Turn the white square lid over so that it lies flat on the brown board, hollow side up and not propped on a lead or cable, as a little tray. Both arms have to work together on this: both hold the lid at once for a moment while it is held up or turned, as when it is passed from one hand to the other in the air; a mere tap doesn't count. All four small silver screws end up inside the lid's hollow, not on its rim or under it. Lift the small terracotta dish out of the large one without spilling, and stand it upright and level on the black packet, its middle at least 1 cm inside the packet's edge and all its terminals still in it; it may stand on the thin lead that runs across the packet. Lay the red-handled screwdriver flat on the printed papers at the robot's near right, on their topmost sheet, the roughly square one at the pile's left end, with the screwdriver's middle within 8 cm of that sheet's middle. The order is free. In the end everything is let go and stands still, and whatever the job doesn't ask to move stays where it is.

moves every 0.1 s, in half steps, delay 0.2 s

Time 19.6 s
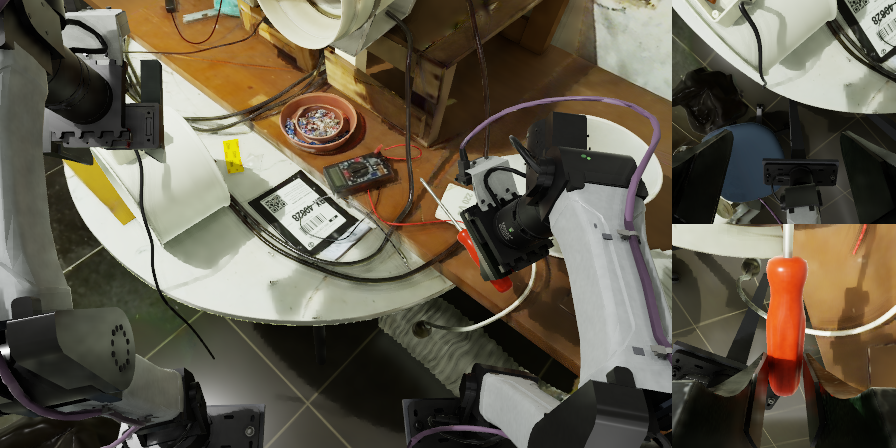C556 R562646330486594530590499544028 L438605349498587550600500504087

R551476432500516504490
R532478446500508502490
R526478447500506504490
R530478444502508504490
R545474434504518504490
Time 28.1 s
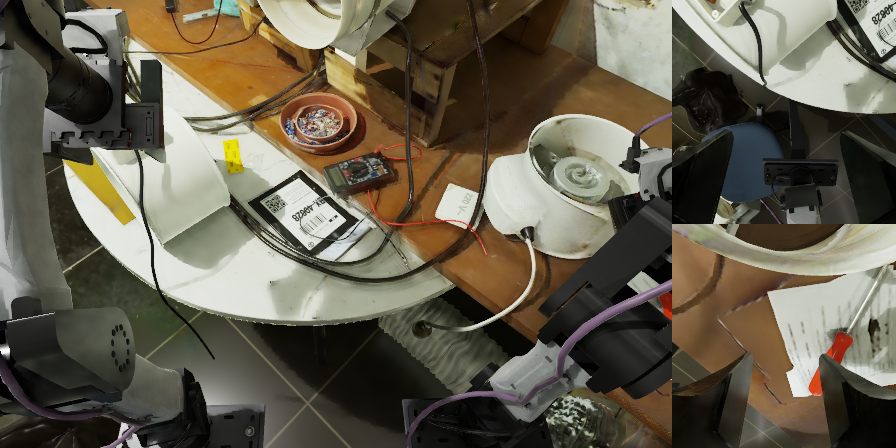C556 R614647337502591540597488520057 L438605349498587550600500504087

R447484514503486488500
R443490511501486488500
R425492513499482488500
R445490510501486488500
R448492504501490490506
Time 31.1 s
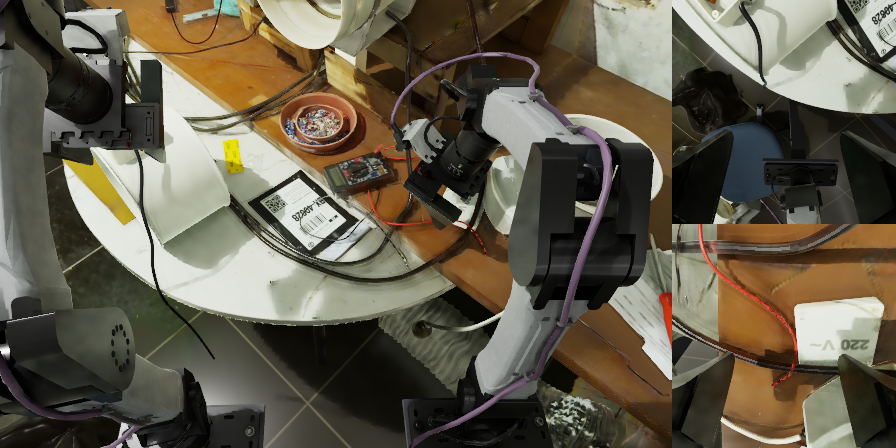C556 R552662371477596515554500584087 L438605349498587550600500504087

R507508541505488506500
R506506534505488506500
R505504526503490506500
R504502522503490506500
R504502522500492504500
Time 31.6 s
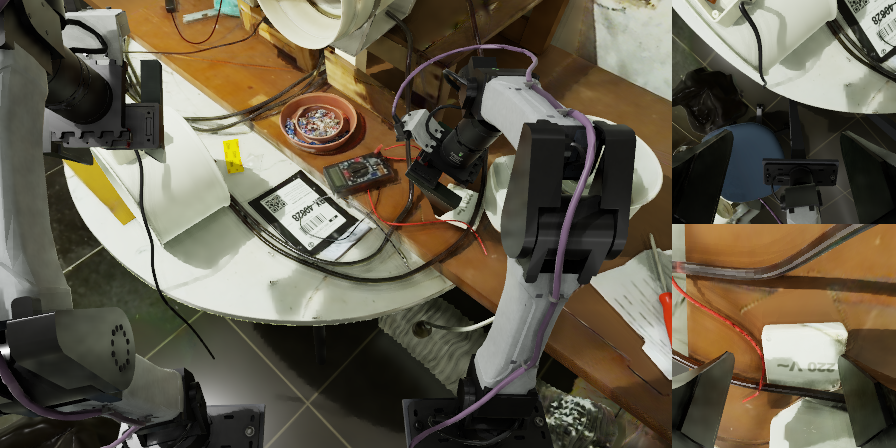C556 R553664379473595515549500587087 L438605349498587550600500504087

R504504520500492504500
R504504518500494504500
R503502510500494504500
R503500506
R502498504
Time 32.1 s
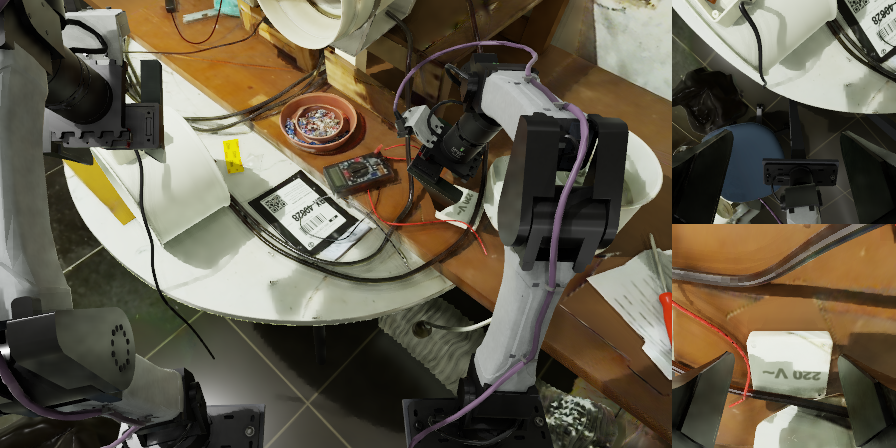C556 R553665383471595514546501589087 L438605349498587550600500504087

R502498504
R503498506
R503498506
hold
hold
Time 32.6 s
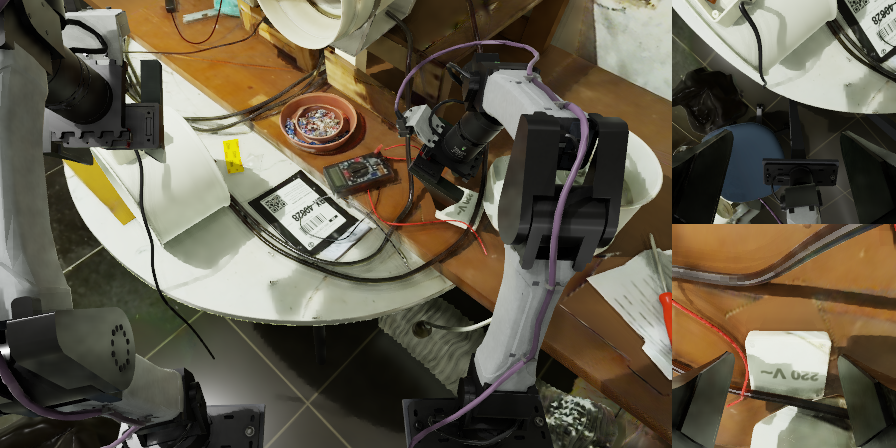C556 R553665383470594514545501589087 L438605349498587550600500504087

hold
hold
R500512500
R502522500
R502530500
R502536500
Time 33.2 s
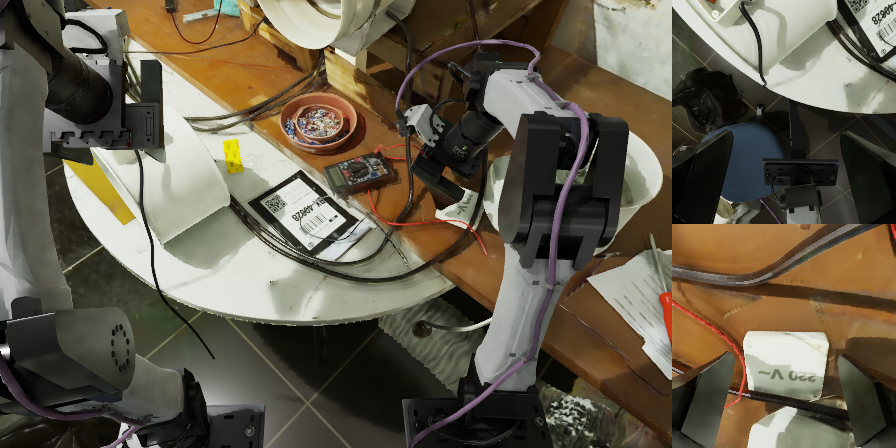C556 R554665384469594514544501590087 L438605349498587550600500504087

R502536500
R500528502
R500526504
R501526506
R500530504
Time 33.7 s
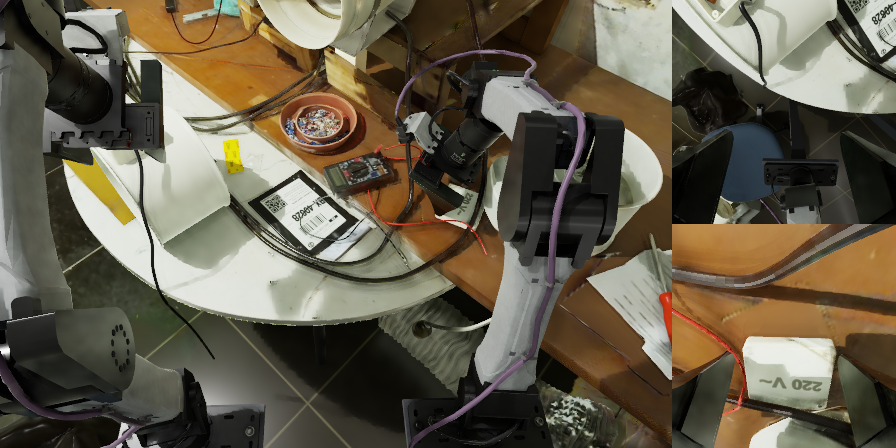C556 R554668383469594513544503590087 L438605349498587550600500504087

R500530502
R500524502
R500518504
R500514504
R500514502
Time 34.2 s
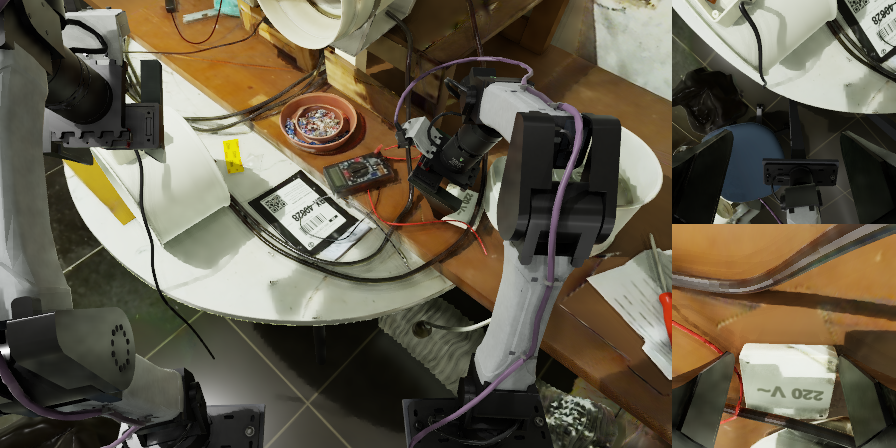C556 R554671383469594513544502590087 L438605349498587550600500504087

R500514502
R500514500
R500510500
R500506502
hold
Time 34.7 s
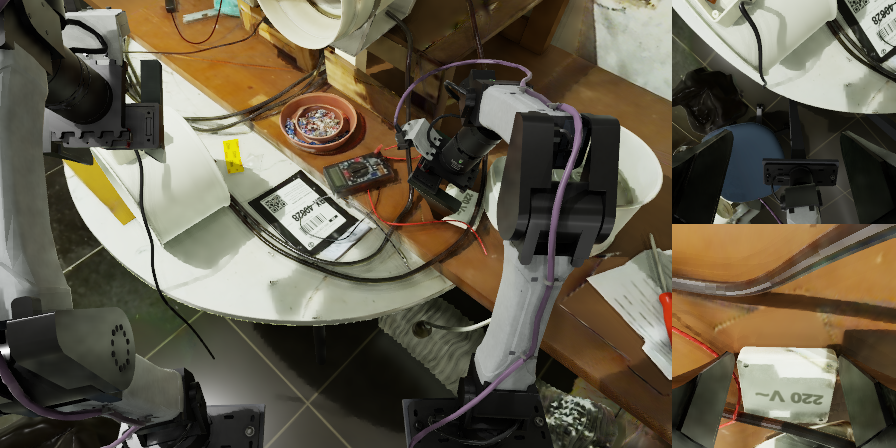C556 R554672383469594513544502590087 L438605349498587550600500504087

hold
hold
hold
hold
R500500498500502500480
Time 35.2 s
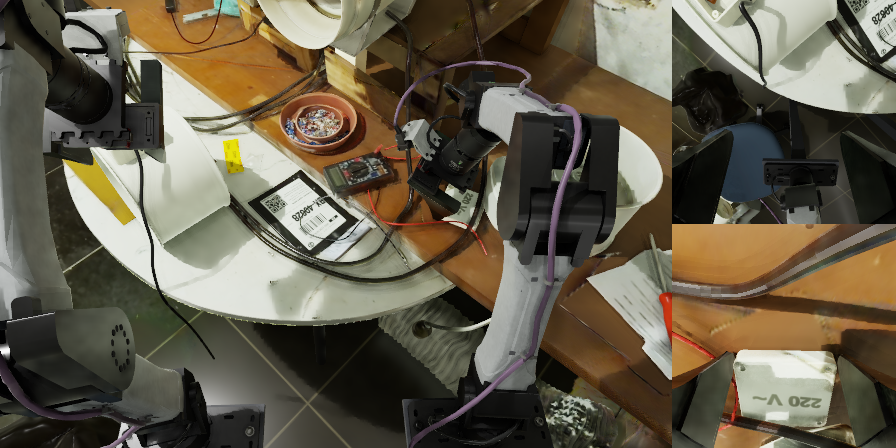C556 R554673383469594514544501590087 L438605349498587550600500504087

R500500498500502500480
R502500496498502500486
R500500496498500500487
R500500498498500500487
R502500496
R502500496
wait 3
R489498509
R478498521
R468496534 L525508505495502489500
R462494541 L547514509491502477500
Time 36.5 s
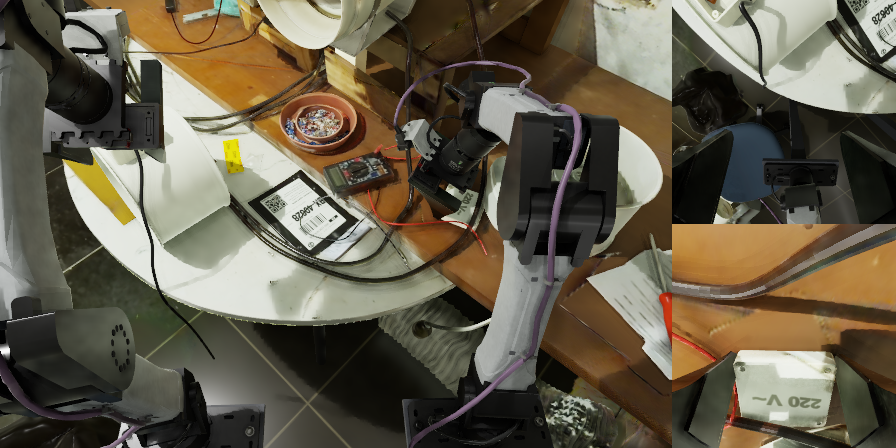C556 R554673384469594514544501590080 L438605349498587550600500504087

R458468535 L574522514484502464492
R459440529 L594526515480502452492
R472444519 L577516507485502459494
R477430511502502500490 L575508505487500459495
R478426501498504502490 L581506503487500457495
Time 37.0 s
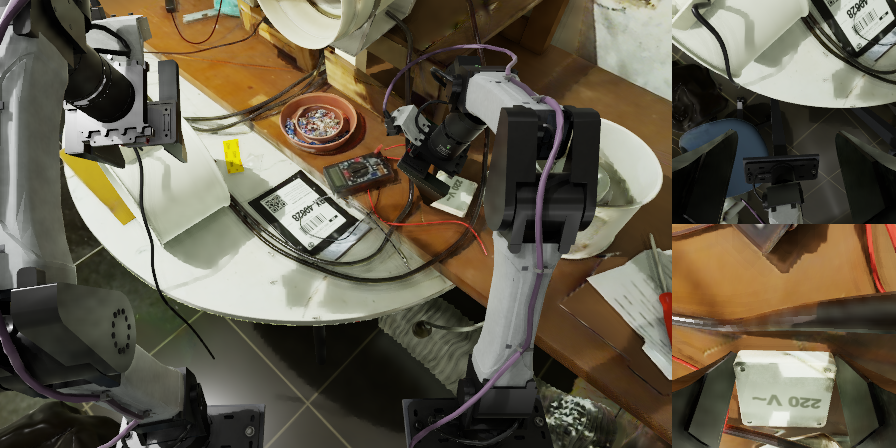C556 R549669391469594515544501590080 L446609352509590543599488503079

R478424501 L577508503485502459500
R479418494508506517490 L587516506481502456495
R481426478510510531490 L595520507478502450495
R485438476509510527490 L579514503481502460500
R490422481518514532490 L583518507481502456495
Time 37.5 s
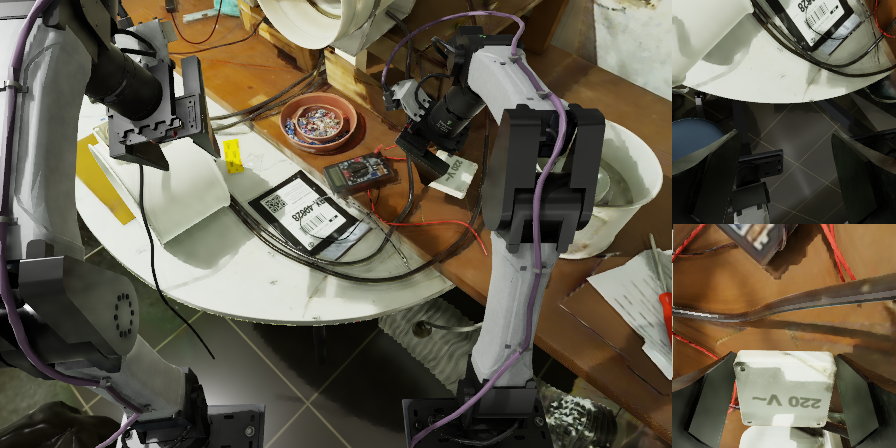C556 R546659392466593516546502589080 L457611354527589538595469504072

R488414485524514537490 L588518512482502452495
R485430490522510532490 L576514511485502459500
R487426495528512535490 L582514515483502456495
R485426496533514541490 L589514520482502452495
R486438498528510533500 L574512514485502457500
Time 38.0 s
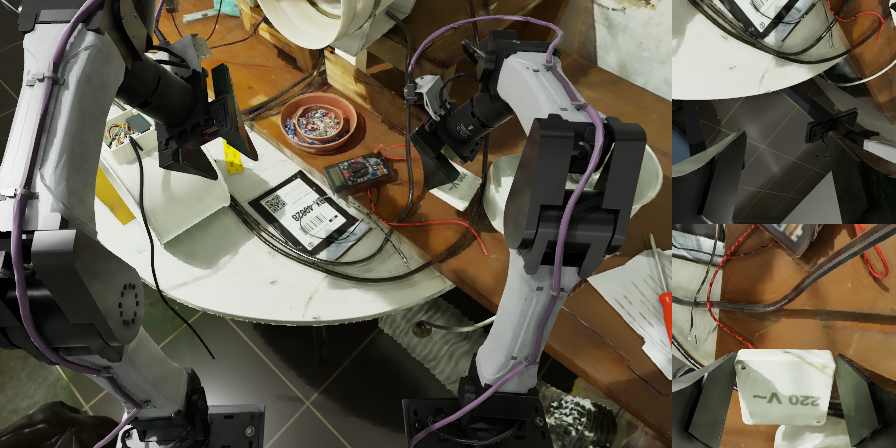C556 R546652385451585521553510584075 L470615356546584528587451506065

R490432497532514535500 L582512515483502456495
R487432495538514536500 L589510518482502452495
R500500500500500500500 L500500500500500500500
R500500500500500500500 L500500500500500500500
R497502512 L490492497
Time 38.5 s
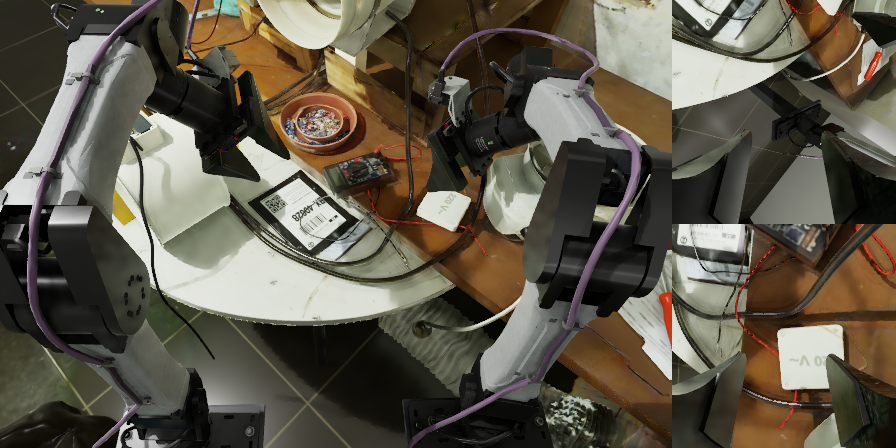C556 R547648378439572532559515579067 L482619358562576521576435510056

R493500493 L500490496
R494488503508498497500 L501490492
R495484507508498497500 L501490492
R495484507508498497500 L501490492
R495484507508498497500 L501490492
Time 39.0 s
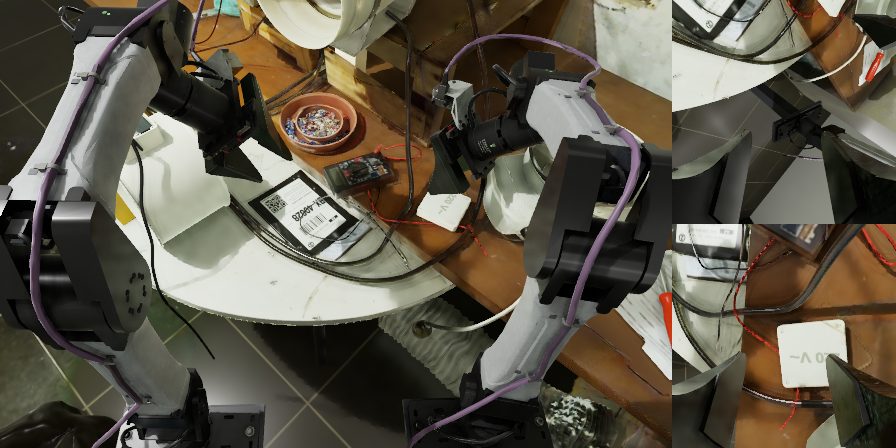C556 R547650378439573530560518578067 L482619359561576522576436510056

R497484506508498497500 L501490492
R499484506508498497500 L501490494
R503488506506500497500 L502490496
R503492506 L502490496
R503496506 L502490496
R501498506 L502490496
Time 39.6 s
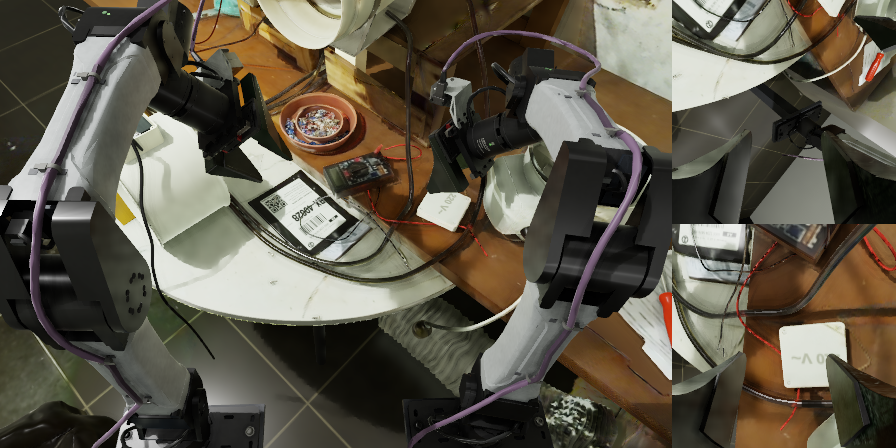C556 R546649378439573531559516579067 L482619359561576522576436510056

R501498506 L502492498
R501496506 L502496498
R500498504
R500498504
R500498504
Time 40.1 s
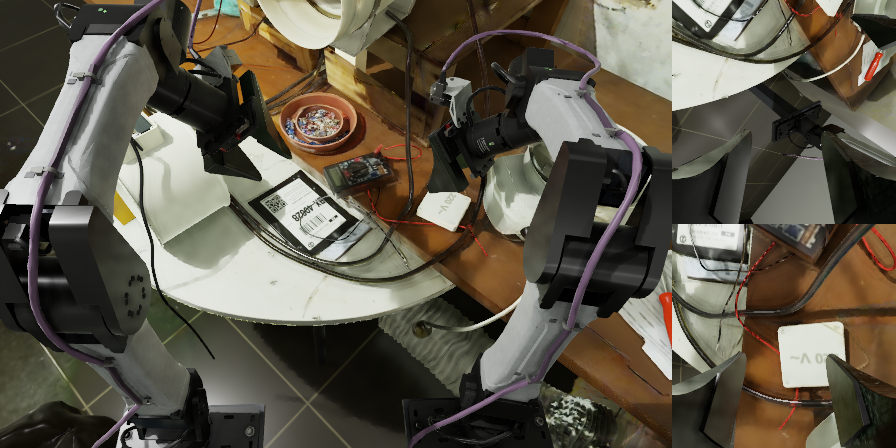C556 R547649378439573531559515579067 L482618358561576522576436510056

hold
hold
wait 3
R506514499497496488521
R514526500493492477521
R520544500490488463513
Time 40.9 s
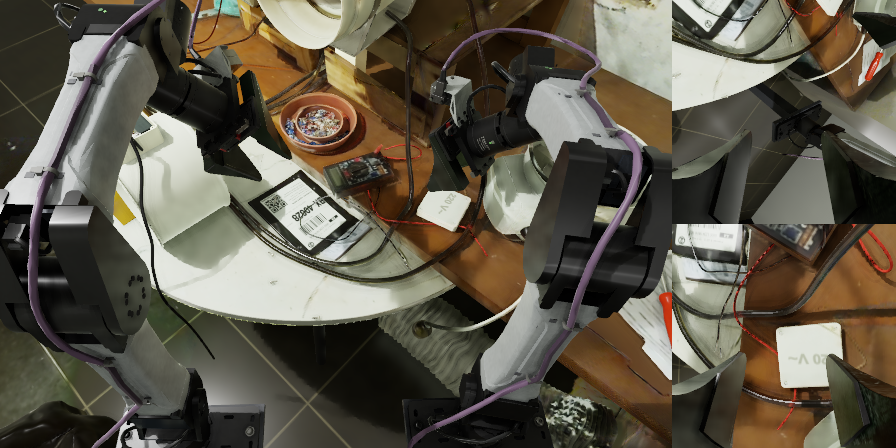C556 R547648379440573532559514579070 L482618358561576522576436509056

R526560495483488456500
R524564485478492464500
R528566481476492465500
R530558480478492466500
R528556481480492466500
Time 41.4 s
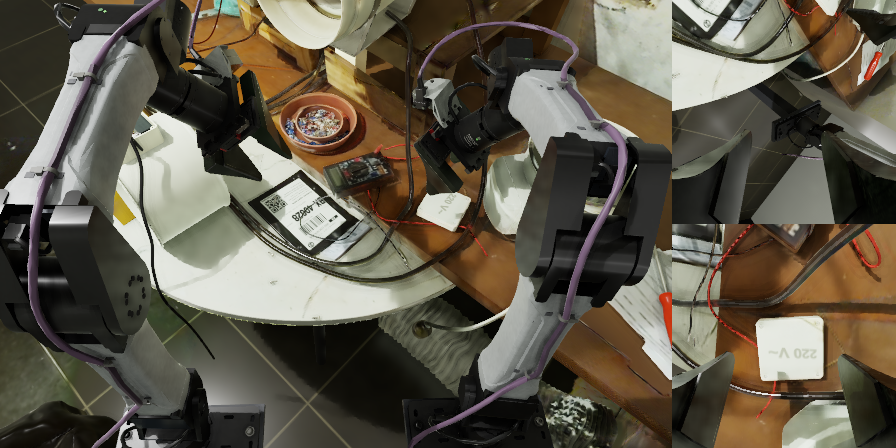C556 R549652382453584529556502583087 L482618358561576522576436509056

R522550479481494474500
R522546479481494476500
R520546480479496478500
R520546480479494478500
R518546480479494478500
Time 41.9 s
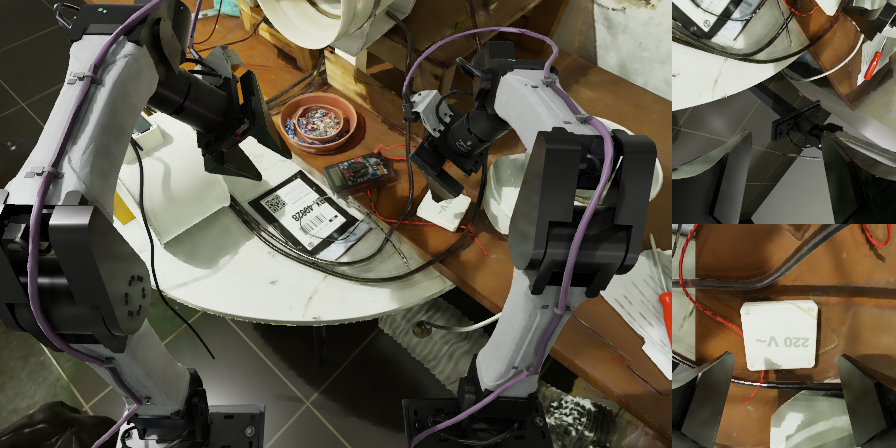C556 R552656382467591525553496585087 L482618358561576522576436509056

R520544480479494478500
R516538480482496482500
R514534478483498488500
R511530477485498492500
R509528477485498494500
